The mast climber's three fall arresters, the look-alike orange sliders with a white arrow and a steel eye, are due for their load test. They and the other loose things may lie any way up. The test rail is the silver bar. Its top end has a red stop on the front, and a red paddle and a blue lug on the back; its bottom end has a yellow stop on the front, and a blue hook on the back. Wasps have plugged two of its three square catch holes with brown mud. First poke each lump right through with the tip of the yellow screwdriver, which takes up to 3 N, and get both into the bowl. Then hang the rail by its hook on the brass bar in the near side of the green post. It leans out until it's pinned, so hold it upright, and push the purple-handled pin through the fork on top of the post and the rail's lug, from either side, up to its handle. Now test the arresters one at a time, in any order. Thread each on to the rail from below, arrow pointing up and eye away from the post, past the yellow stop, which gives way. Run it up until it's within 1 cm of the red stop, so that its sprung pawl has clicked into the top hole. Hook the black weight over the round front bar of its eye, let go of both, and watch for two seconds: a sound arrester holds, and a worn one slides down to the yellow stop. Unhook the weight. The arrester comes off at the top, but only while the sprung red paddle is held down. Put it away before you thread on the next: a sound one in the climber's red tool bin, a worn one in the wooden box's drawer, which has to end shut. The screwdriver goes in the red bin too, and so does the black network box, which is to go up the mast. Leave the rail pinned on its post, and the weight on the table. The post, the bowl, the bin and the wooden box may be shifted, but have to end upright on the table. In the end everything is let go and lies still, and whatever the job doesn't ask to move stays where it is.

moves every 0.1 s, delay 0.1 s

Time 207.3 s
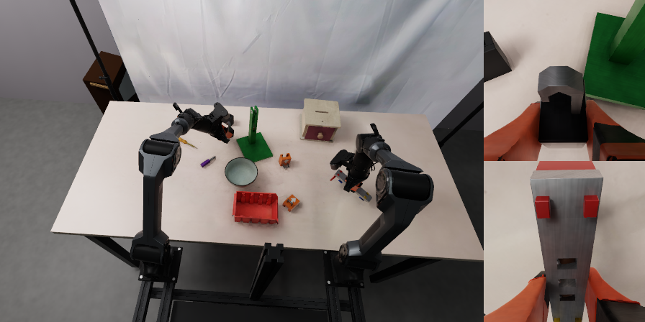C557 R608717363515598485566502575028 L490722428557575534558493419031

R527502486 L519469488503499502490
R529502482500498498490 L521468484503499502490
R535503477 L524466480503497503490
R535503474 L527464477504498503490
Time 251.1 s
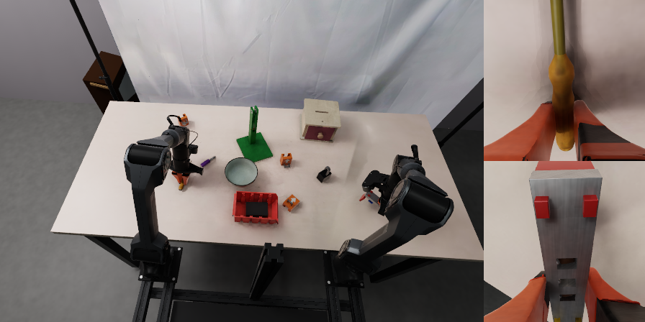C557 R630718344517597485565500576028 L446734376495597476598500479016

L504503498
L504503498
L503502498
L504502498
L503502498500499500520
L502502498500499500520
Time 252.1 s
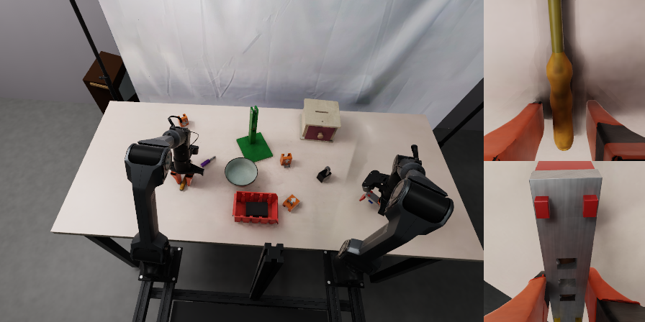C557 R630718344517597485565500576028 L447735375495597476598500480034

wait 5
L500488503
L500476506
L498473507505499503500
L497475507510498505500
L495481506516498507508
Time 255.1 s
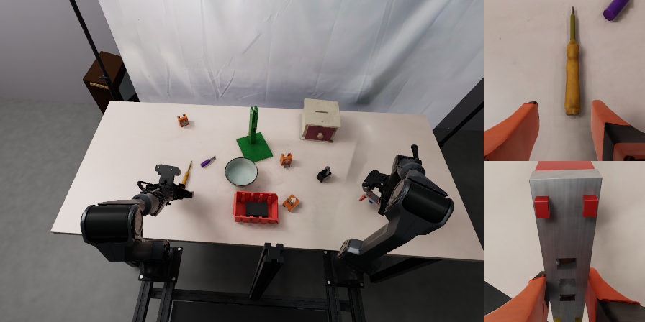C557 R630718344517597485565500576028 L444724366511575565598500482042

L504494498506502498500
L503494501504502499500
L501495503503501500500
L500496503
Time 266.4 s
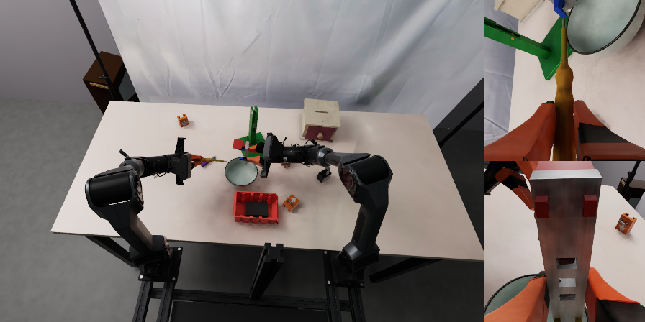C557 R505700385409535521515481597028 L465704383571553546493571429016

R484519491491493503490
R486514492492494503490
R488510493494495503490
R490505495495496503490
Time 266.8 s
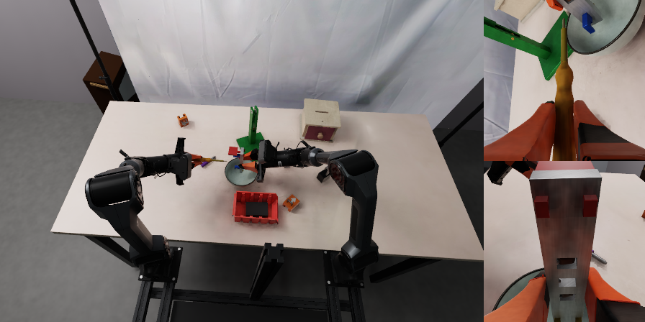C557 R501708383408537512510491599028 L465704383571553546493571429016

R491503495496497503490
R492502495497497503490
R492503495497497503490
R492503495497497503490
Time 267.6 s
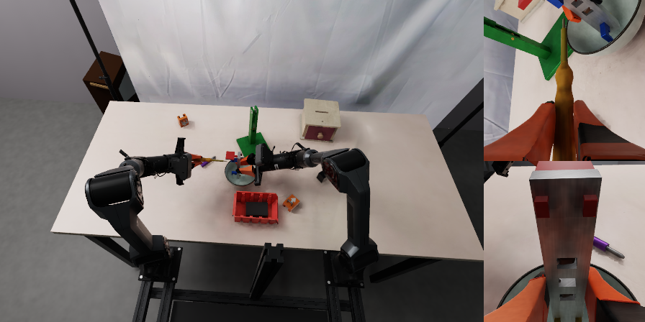C557 R499714382407537507506498600028 L465704383571553546493571429016

R495495498499498502490
R495495498499498502490
R495495498499499503490
R496496497
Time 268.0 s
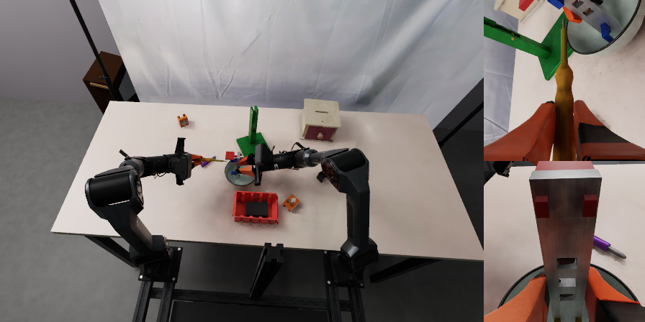C557 R499714382407537506506499600028 L465704383571553546493571429016

R496496498
R497497499
R499498501
hold
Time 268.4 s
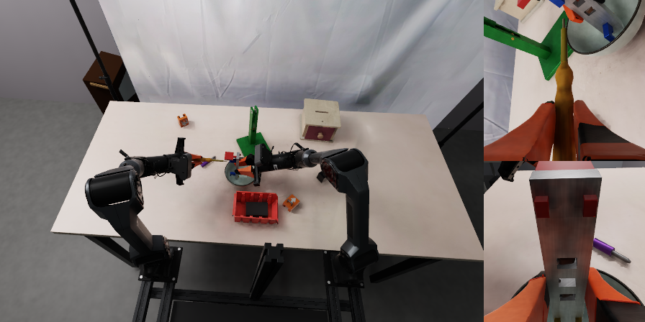C557 R498713381406535504505500600028 L465704383571553546493571429016

hold
hold
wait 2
L505500499
L509501498
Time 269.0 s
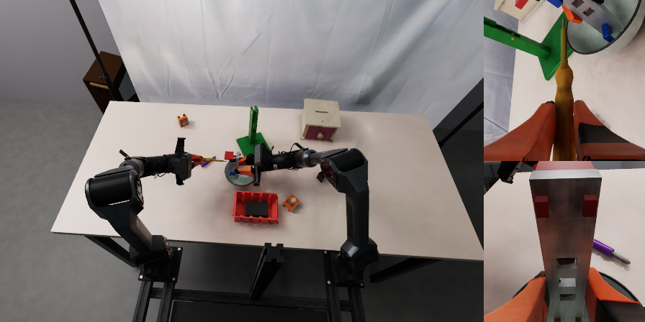C557 R497713381406534505505500600028 L465704383571553546493571429016

L509501497
L509500497
L509499498501501502490
L510498499
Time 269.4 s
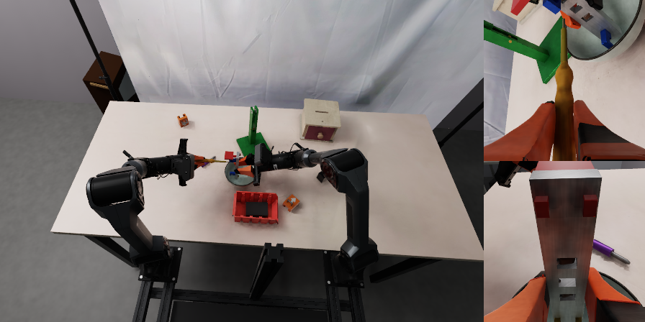C557 R497713381406534505505500600028 L468705382572553546494570428016

L509497499
L508497499
L507497499
L505497499
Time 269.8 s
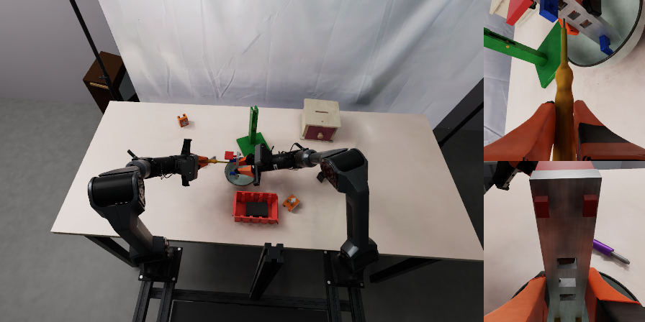C557 R497713381406534505505500600028 L471705382571554545493570429016

L503496499
L501496499
L501496499
L501497499
L501497499
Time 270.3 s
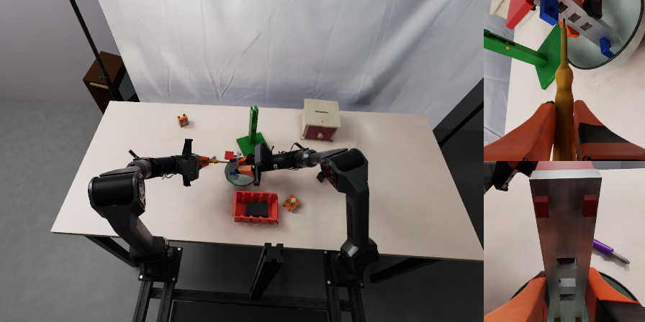C557 R497713381406534505505500600028 L471705382571554545493570429016

L501498499
hold
hold
hold
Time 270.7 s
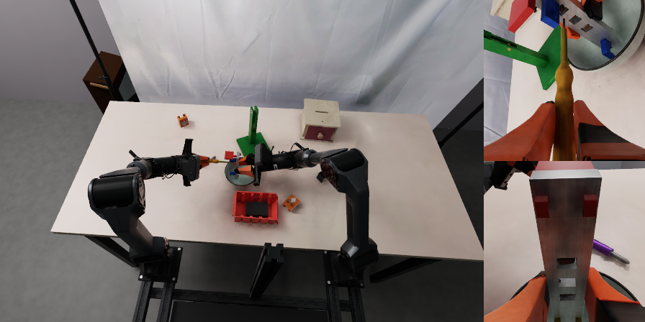C557 R497713381406534505505500600028 L472704382571553546493570429016

hold
L501499500
L503499500
L504499500
L505500500
L506500500
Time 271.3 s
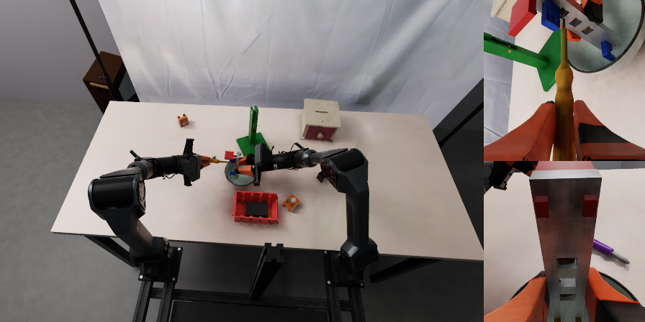C557 R497713381406534505505500600028 L473704382571553546492571430016

L506500500
L506500500
L506500501
L506500500
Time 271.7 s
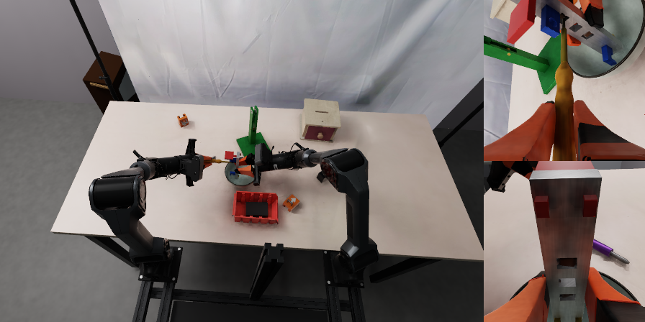C557 R498713381406534505505500600028 L474704382571554546492571430016

L507500500
R498499498 L506500499
R498499498 L506500498
R498500498 L505500498
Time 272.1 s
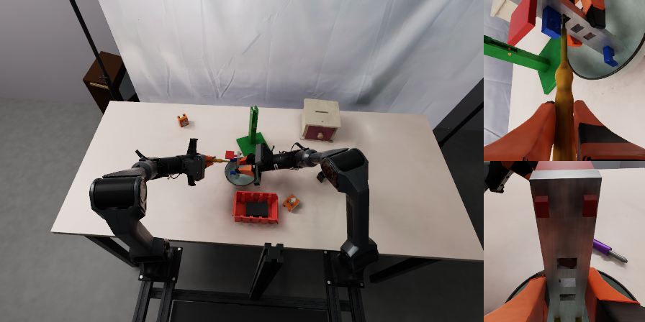C557 R498713382406534505506500600028 L475704382570554547493571430016

L504499498
L504500498
L504500498
L504500498
L504499498
L503500498
L503500498
L503499498
L503499498
L503499498
L502499498
L502499499
L502499499
L502499499
L502499499
L502499499
L502499499
L502500499
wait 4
L498499499
L495500500
L494499500
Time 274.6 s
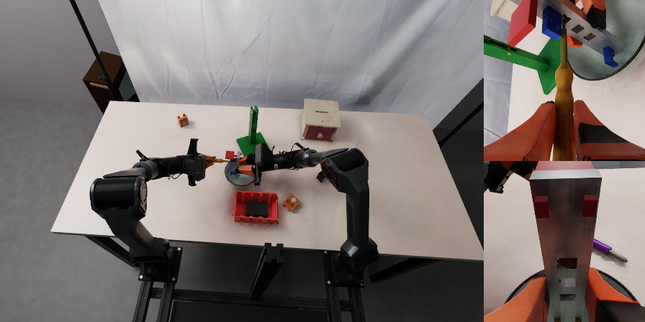C557 R498713381406534505506500600028 L476704382570554547493570429016

L492499500
R502499502 L492499500
R503500503 L491498500
R503500504 L492498501
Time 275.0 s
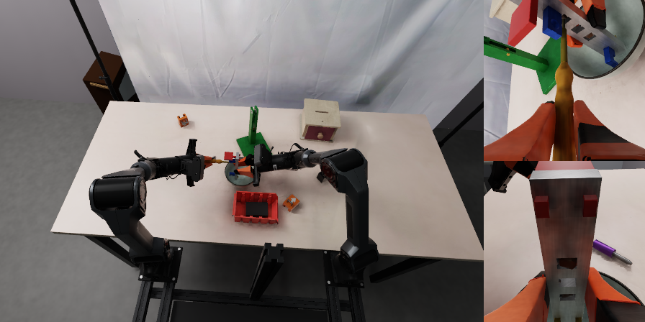C557 R497713380406534504504500600028 L475704382571554546492570429016

R504500504 L492498502
R504501504 L492498502
R504501504 L493498503
R503501504 L493499503
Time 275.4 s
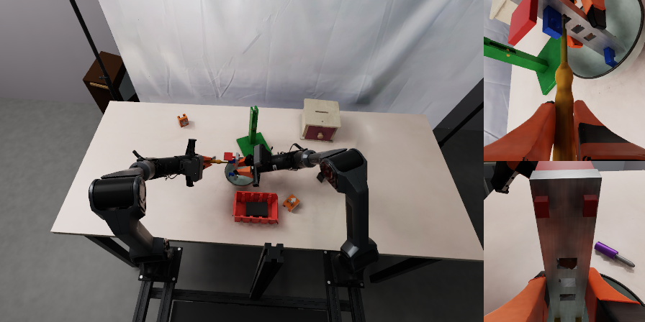C557 R497713380406534503504500600028 L474704381571554545492570429016

R503501504 L493499503
R503501504 L493499503
R503501504 L493499503
R502501502 L494499504
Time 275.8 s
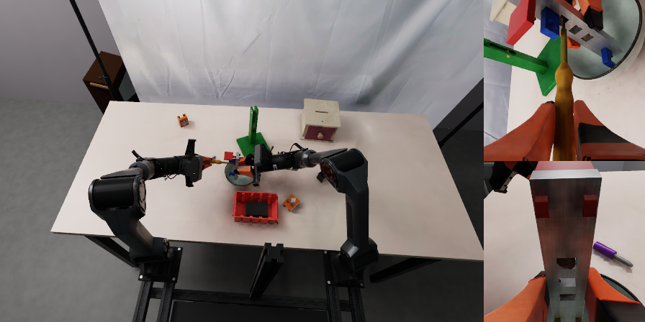C557 R497713380406533504504500600028 L474704381572553545492570429016

L495500504
L494501504500497501490
L495502503500497501490
L496502503
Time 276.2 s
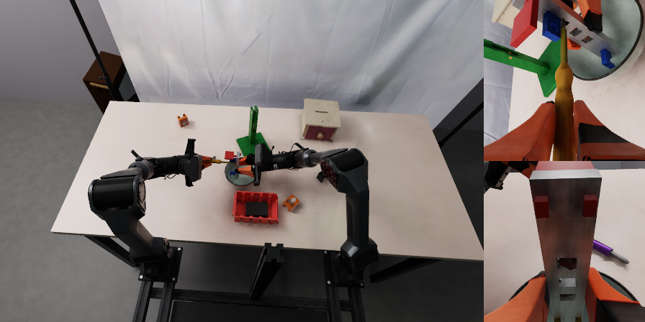C557 R498713381406534505506500600028 L474703381572553544492571430016

R499499498 L496502502
R499499498 L497502502
R499499498 L497502502
R499499498 L497502502
R499499498 L498501501
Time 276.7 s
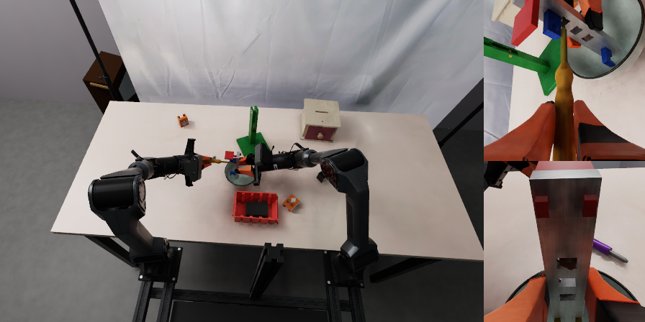C557 R498713381406535506506500600028 L474703381572553545492571430016

R499499498
R499499498
R499499498
L502501500
L505501500
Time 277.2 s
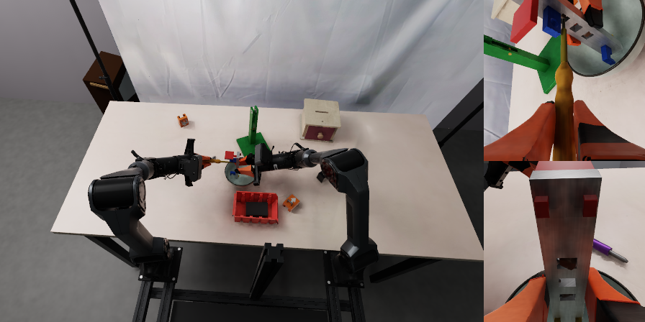C557 R498713381406535506506500600028 L473704382571553546492571429016

L507501500
L508500500
L508500499
L508500499
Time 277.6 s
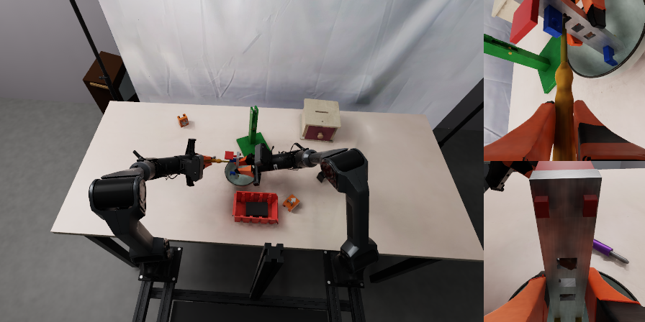C557 R498713381406534505505500600028 L474704382571553547493570429016

L508500499
L509500499
L508500499
L506500499
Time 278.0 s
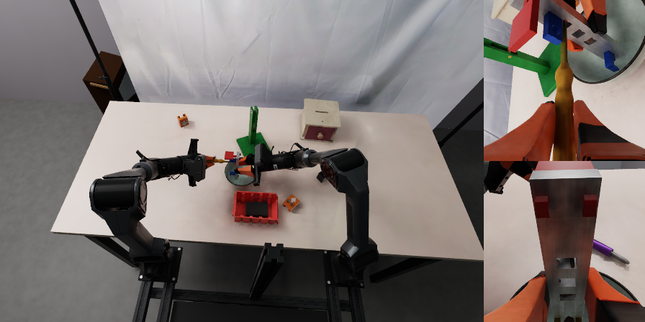C557 R497713381406534505505500600028 L476704382571553546493570429016

L504500499
L503500499
L503500499
L503500499
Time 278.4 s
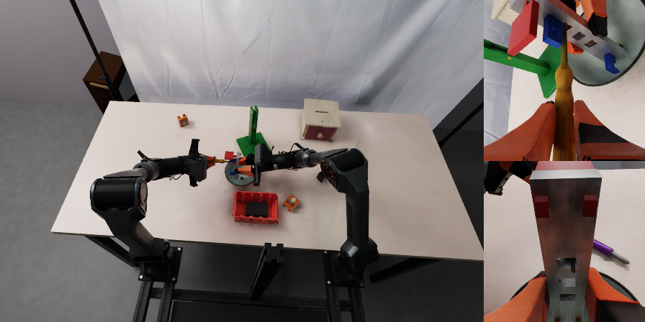C557 R497713381406534505505500600028 L477704382571553547493570429016

L502500499
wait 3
L495500500
L491500501
L489500500
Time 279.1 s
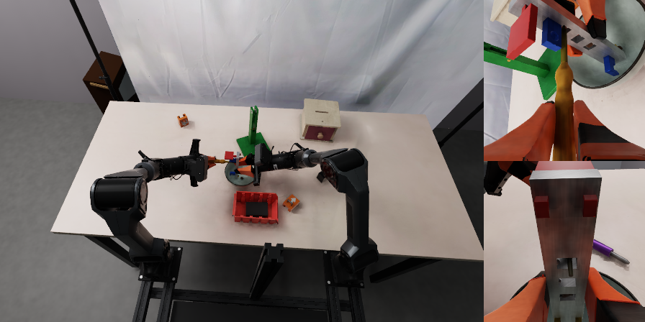C557 R497713381406534505505500600028 L477704382571553546493570429016

L488500499
L488499499499502499490
L488499499499503498490
L490499500499503498490
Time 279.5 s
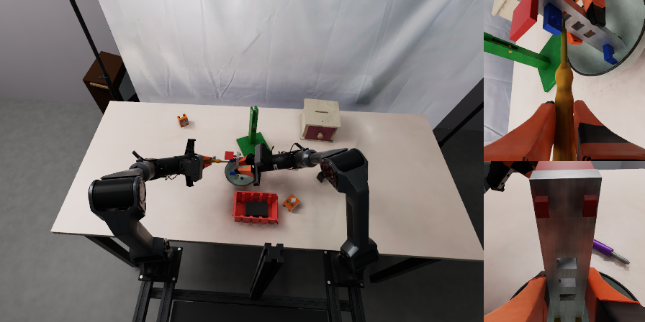C557 R497713381406534505505500600028 L473704382570553547493571430016

L492500500499503498490
L496502500
L498502500
L499510500
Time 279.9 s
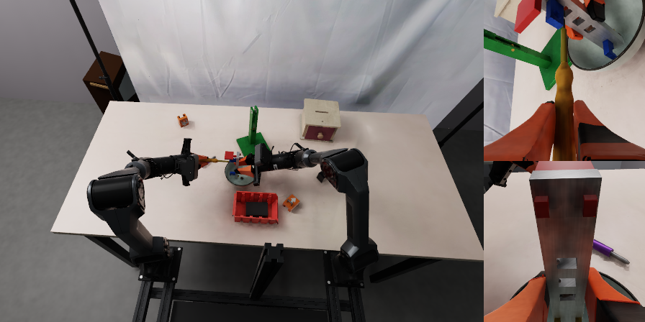C557 R497713381406534505505500600028 L471703382572552546493571430016

L499516501
L499516501
L499515500
L500514500
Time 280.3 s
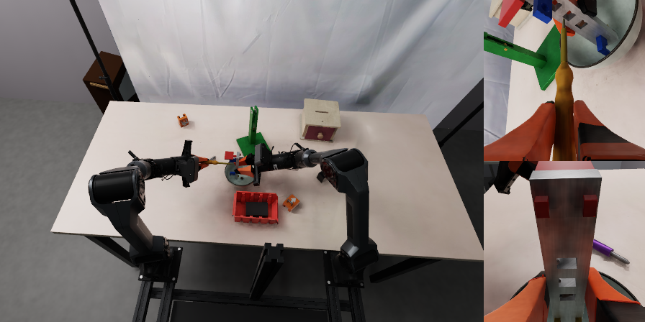C557 R497713381406534505505500600028 L471707382572553545491571430016

L500514500
L500513499
L501512499
L502512499
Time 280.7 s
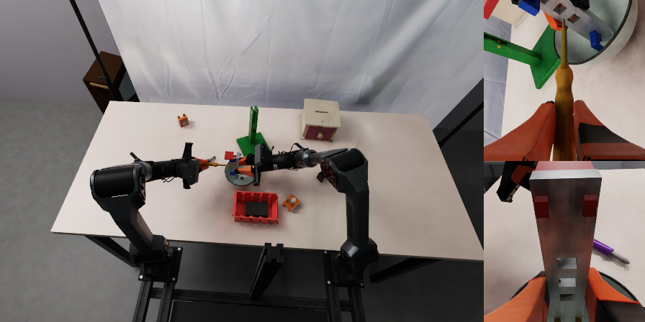C557 R497713381406534505505500600028 L471710382572553545492571430016

L502510499
L502509499
L503508499
L503507499
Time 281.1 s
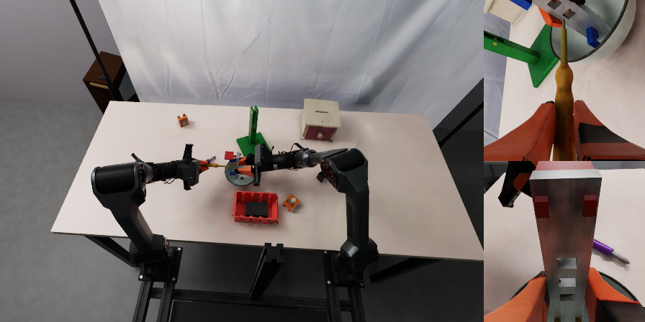C557 R497713381406534505505500600028 L471712382572552546492571430016

L502505499
L501505498
L501505498
L501505498
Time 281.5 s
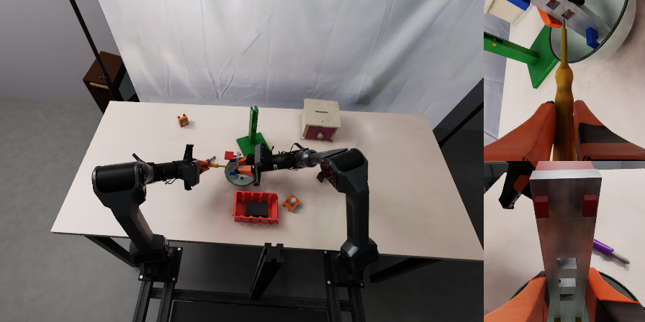C557 R497713381406534505505500600028 L471713382572552545493571430016

L501503499
L501502499
hold
hold
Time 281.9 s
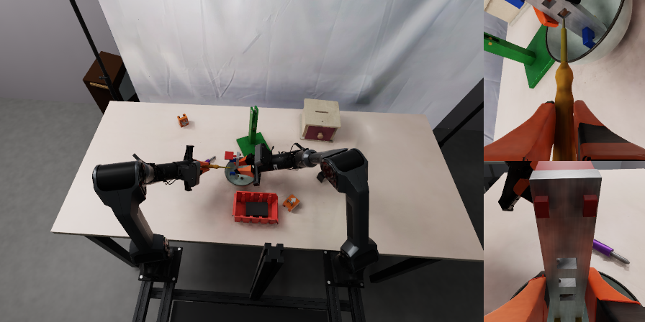C557 R497713381406534505505500600028 L471714382572553545493570429016

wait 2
L502499500
L504499500
L506499500
L506500500
L506500500
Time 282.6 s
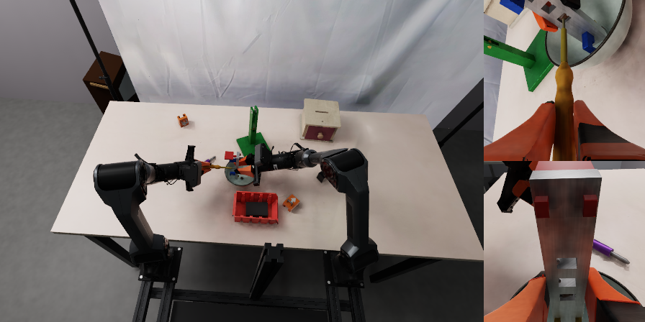C557 R497713381406534505505500600028 L473714382573552544493570429016

L505500500
L505500500
L507500499
L507500499
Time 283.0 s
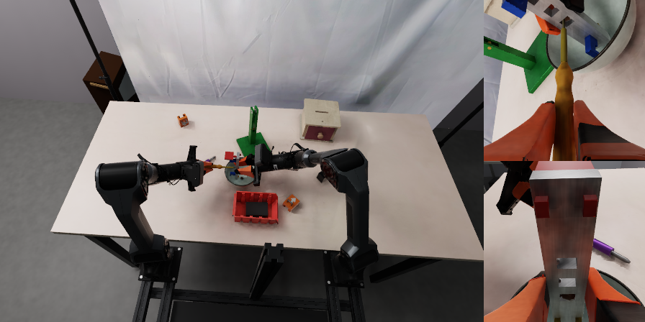C557 R498713381406534505505500600028 L475714382573552545494570429016

L507500498
L506500497
L502500500
L500499501
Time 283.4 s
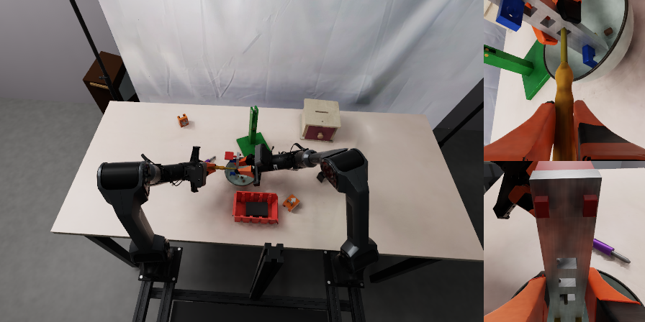C557 R498713381406534505505500600028 L477714381573552544493569428016

L499499501
L498499501
L498499501
L498499501
L499498501
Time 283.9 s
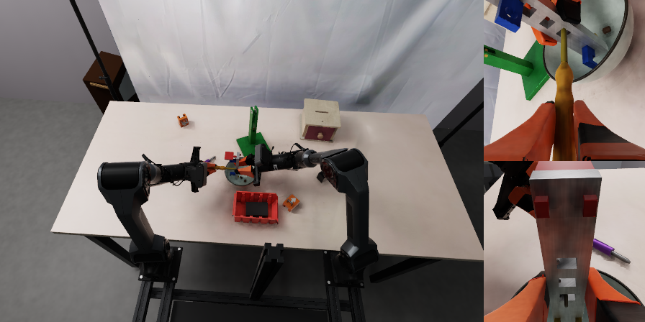C557 R498713381406534505505500600028 L477714381573552544493569428016

L499498501
L500498501
hold
hold
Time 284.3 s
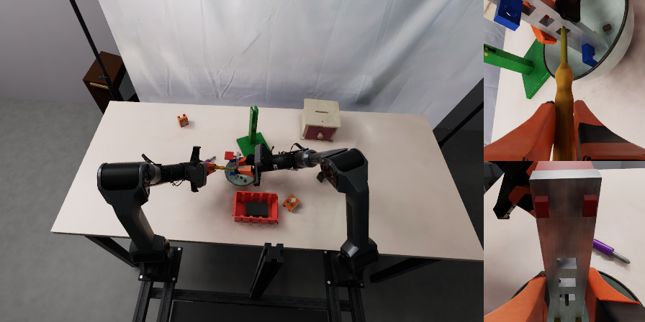C557 R497713381406534505505500600028 L477714381573553544493570429016

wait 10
L493500500
L487500501
R502486505503506502490 L481500501
R504471509506513504490 L478499500501500499490
R504475508505512503490 L485499499
R507470510506514504490 L480503500500501502490
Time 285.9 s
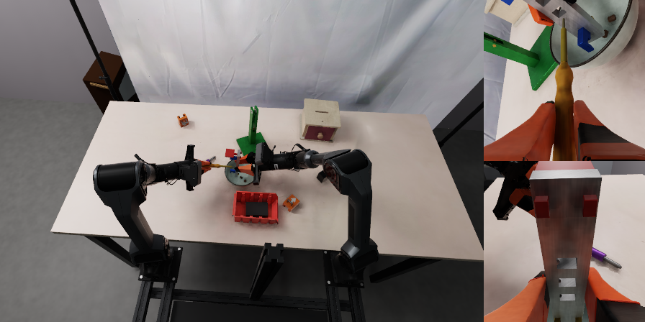C557 R498708382406532512512497599028 L472713382572551546495571430016

R512471511506517503490 L476502502501501502490
R517472513506521502490 L481498514504499505490
R519472516506523502490 L489496524506496508490
R519478520505522501490 L501492532508493510490
